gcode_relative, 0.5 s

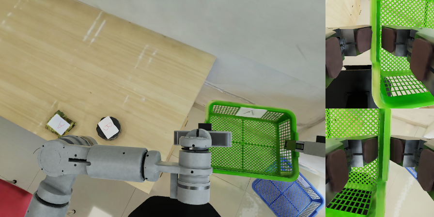R 493 -384 692, 24 27 -93, -2 -96 -29, 16. L 491 -74 733, 25 -15 -96, 0 -99 15, 16. Camera 273 26 1712, 30 7 -95, 10 -99 -4

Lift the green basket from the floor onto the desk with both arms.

T1 G91 G1 X1.6 Y4.9 Z22.5 A3.0 B-0.4 C-1.2 S15.1
T2 G91 G1 X10.1 Y2.9 Z26.0 A-0.3 B0.0 C-2.0 S15.5
